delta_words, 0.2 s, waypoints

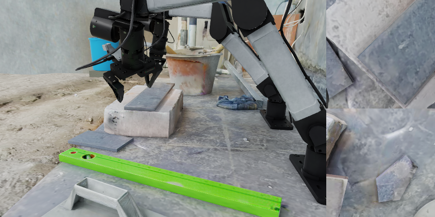R -33 162 1227, -16 97 16, -5 -17 98, 97. L -79 164 785, -4 88 47, 77 -27 58, 98. Camera 305, 0 27 96, 100 0 0

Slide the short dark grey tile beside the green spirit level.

R left 7 down 5 away 18 tipnear 2 cw 14 tipleft 5 open 1 L left 2 up 16 near 16 tipaway 3 ccw 11 tipright 3 open 1
